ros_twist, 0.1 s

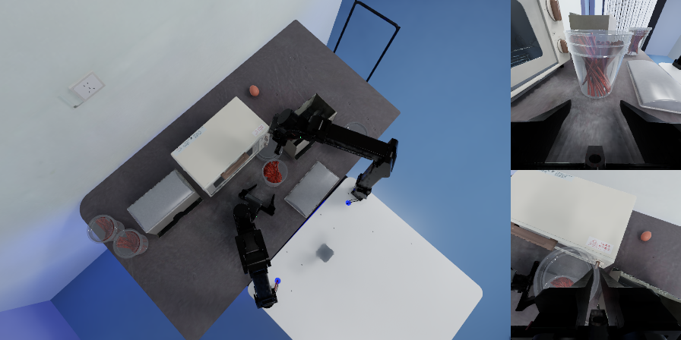R 411 -161 228, 55 20 -81, 36 -93 2, 11. L 304 -8 27, 21 -92 -33, -97 -23 1, 87. Camera 154 203 1314, 18 -19 -96, -72 -69 0

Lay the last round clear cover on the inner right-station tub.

right_twist: {linear: {x: -0.088, y: 0.005, z: -0.061}, angular: {x: -0.02, y: 0.00, z: -0.03}}
right_gripper: {position: 0.000}
left_twist: {linear: {x: 0.000, y: 0.000, z: 0.000}, angular: {x: 0.00, y: 0.00, z: 0.00}}
left_gripper: {position: 0.088}
